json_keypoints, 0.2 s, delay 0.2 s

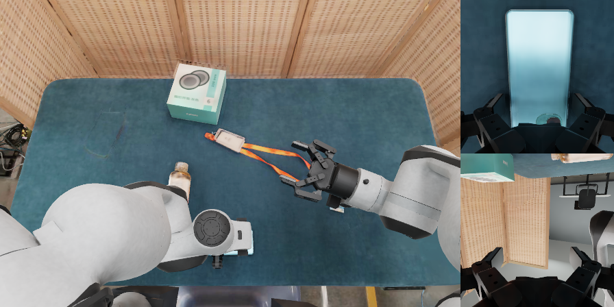R 415 -125 253, 29 96 0, -96 29 0, 85. L 229 32 12, 0 0 -100, -99 -12 0, 85. Camera 162 -9 908, 36 4 -93, 10 -99 0
{"right": {"points": [379.7, -239.9, 253.1, 465.1, -140.6, 252.9, 365.0, -109.8, 252.8]}, "left": {"points": [229.1, 31.8, 132.0, 177.4, 25.1, 11.9, 281.3, 38.1, 12.1]}}

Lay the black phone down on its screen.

{"right": {"points": [379.9, -239.9, 253.3, 465.4, -140.8, 253.2, 365.1, -109.8, 253.0]}, "left": {"points": [228.0, 31.6, 181.3, 175.8, 24.8, 61.4, 279.9, 37.8, 61.2]}}
